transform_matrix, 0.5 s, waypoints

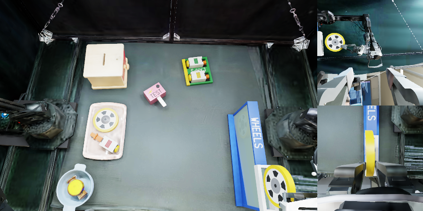R -216 -273 277, 33 1 -94, 0 -100 -1, 14. L -273 142 321, 28 -93 26, -3 26 96, 46. Camera -201 28 784, 36 2 -93, 4 -100 -1
right matrix: 0.943 0.004 0.332 -0.216 0.001 -1.000 0.012 -0.273 0.332 -0.011 -0.943 0.277; gripper: 0.014
left matrix: 0.961 -0.033 0.276 -0.273 0.275 0.262 -0.925 0.142 -0.042 0.965 0.260 0.321; gripper: 0.046

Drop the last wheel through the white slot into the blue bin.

right matrix: 0.941 0.000 0.338 -0.214 0.000 -1.000 0.001 -0.279 0.338 -0.001 -0.941 0.271; gripper: 0.000
left matrix: 0.961 -0.039 0.273 -0.273 0.274 0.259 -0.926 0.142 -0.034 0.965 0.260 0.319
